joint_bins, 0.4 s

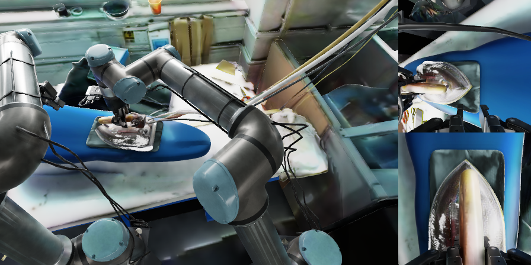R joints 137 -52 54 -92 -90 138, 416 339 217, 0 0 -100, 100 -2 0, 30. L joints 121 -77 82 -74 -119 38, 422 566 289, -2 -58 -82, 1 82 -58, 26. Camera -126 40 972, 56 2 -83, 5 -100 1

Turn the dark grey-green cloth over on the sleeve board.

128 128 129 127 128 128 1 128 128 128 128 128 128 75
